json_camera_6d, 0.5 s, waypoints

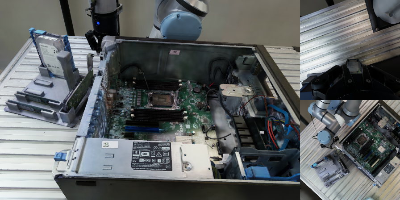R -142 -135 719, -5 70 71, 94 27 -20, 41. Camera 473, 6 -70 -71
{"arm": {"position": [-0.142, -0.135, 0.719], "rotation": [0.336, -0.655, 0.677, 0.940, 0.273, -0.202], "gripper": 0.041}}

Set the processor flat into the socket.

{"arm": {"position": [-0.129, -0.236, 0.636], "rotation": [0.341, -0.653, 0.677, 0.938, 0.279, -0.204], "gripper": 0.035}}
